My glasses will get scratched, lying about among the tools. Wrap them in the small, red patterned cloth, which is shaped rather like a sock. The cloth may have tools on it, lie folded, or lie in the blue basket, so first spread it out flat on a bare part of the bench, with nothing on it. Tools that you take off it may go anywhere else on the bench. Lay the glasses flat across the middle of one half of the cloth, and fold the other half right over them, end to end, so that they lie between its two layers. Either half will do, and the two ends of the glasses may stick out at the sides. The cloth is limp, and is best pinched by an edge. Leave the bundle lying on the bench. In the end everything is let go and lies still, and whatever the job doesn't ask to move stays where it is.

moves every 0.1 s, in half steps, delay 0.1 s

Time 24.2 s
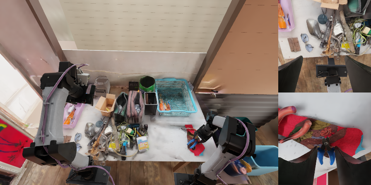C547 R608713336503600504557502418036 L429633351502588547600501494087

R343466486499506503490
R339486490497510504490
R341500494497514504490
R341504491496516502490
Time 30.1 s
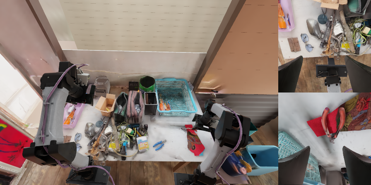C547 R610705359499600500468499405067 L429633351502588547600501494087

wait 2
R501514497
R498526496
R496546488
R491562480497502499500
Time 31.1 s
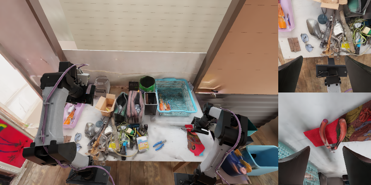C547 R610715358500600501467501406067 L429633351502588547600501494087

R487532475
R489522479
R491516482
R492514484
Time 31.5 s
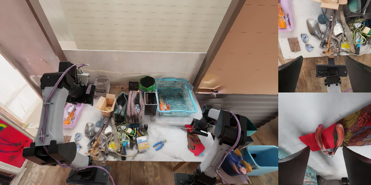C547 R610717357500600500467500406067 L429633351502588547600501494087

R492514484
R491514482
R491510487
R494504494
hold
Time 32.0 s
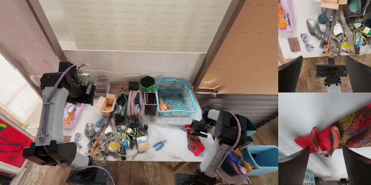C547 R609719355499600499467499406067 L429633351502588547600501494087

hold
hold
R497500499500500500460
R498500501500500500460
R498500501500500500460
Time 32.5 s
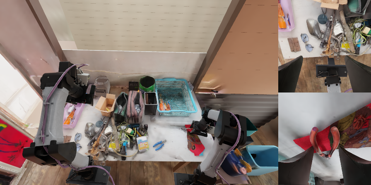C547 R609719355499600499467499406047 L429633351502588547600501494087

R500498500500500500460
R500500500500500500460
R500500500500500500460
hold
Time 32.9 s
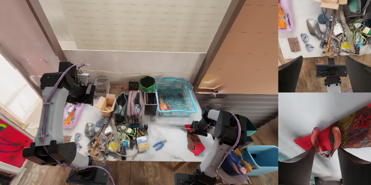C547 R609719355499600499467499406047 L429633351502588547600501494087

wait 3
R502488504504500498490
R503476510507500496490
R482454509510494497490
R461432512512490496490
R416420513512480496490
R380422509507474496490
R355450504504470498490
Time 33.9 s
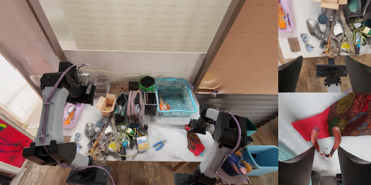C547 R597711356500600501477501403047 L429633351502588547600501494087

R351474504502472499490
R358488505500476500490
R364494504499478498490
R385500509500484500490
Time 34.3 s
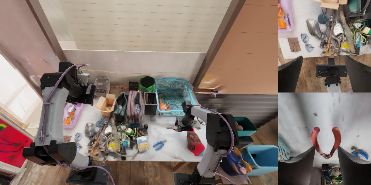C547 R572710354500600500496500400047 L429633351502588547600501494087

R400504517500486500490
R425510521502492499490
R440514523
R454522520
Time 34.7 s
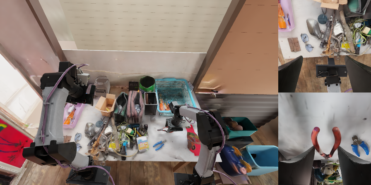C547 R558714353501600496505496400047 L429633351502588547600501494087

R462528522505502502490
R468526521505502502490
R474524516
R480512513
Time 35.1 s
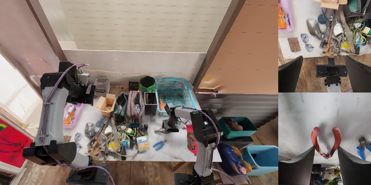C547 R554719354501600497504497400047 L429633351502588547600501494087

R486504512
R487500509
R489500508
R489500510
R489500510
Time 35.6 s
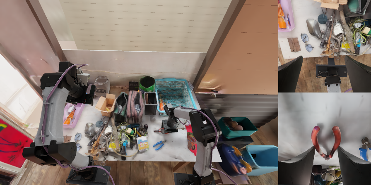C547 R554720355500600497504497400047 L429633351502588547600501494087

R491498509
R491496509
R495496507
R497496506
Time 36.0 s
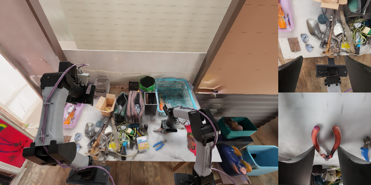C547 R552720355500600498504498400047 L429633351502588547600501494087

R501496506
R500496504
R500496504
R502496504
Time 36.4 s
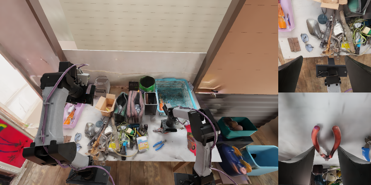C547 R552720356500600498504498400047 L429633351502588547600501494087

hold
hold
hold
R502498499502500499520
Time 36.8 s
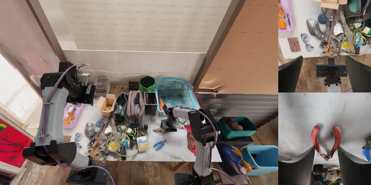C547 R552720356500600498504498400047 L429633351502588547600501494087

R502498499502500499520
R502498499500500500517
hold
hold
